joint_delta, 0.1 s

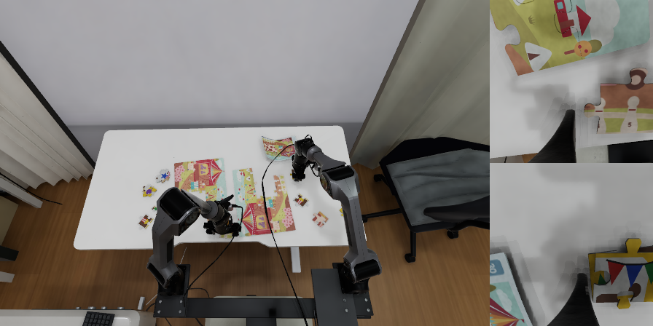R joints 16 141 -102 0 53 110, 447 -180 19, 0 0 -100, -100 6 0, 63. L joints -43 112 -35 9 17 -45, 178 141 20, -1 1 -100, -11 -99 -1, 73. Camera -142 33 1144, 50 2 -87, -1 -100 -2

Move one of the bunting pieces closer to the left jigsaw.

R499503503500494494499 L500505497501494499499
